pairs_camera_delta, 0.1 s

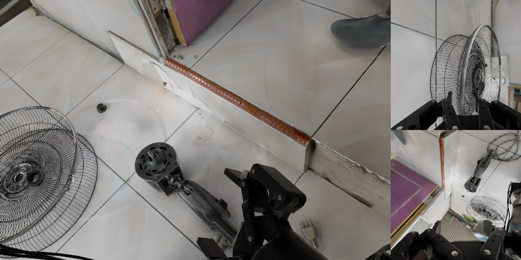R 27 93 398, -40 -29 87, -34 93 15, 88. L -708 277 895, 64 -19 74, 26 -86 -44, 44. Camera 873, -21 -53 -82

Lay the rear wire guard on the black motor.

R: position x=+0 y=+0 z=+0 rotation rx=+0.0 ry=+0.1 rz=-0.1 | L: position x=+18 y=-4 z=+22 rotation rx=+0.0 ry=+0.2 rz=-0.1 grip=+1
